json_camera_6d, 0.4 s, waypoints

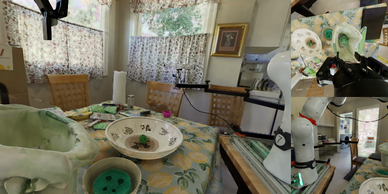R -200 -105 228, -9 97 22, -64 11 -76, 66. Camera 346, 8 -97 -22
{"arm": {"position": [-0.200, -0.105, 0.228], "rotation": [0.767, 0.211, -0.607, -0.635, 0.113, -0.764], "gripper": 0.066}}

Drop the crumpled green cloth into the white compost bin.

{"arm": {"position": [-0.197, -0.106, 0.229], "rotation": [0.769, 0.197, -0.608, -0.635, 0.119, -0.764], "gripper": 0.066}}
